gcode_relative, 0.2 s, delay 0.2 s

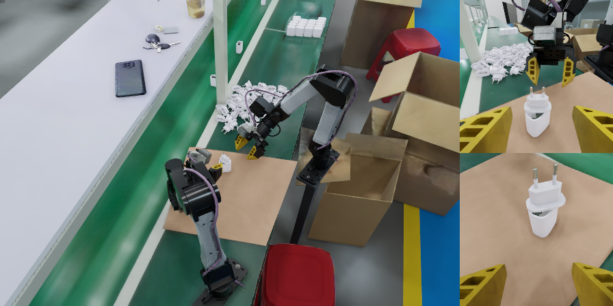R 249 -145 55, 18 82 -54, 97 -24 -5, 59. L 277 2 119, -4 -99 -11, -100 4 1, 55. Camera -261 598 1102, 40 -51 -76, -79 -61 0

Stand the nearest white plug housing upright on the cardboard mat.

T1 G91 G1 X0.1 Y0.3 Z-0.3 A-0.1 B-0.1 C-0.2 S59.6
T2 G91 G1 X-0.7 Y0.1 Z1.0 A-0.1 B-0.2 C-0.2 S56.3
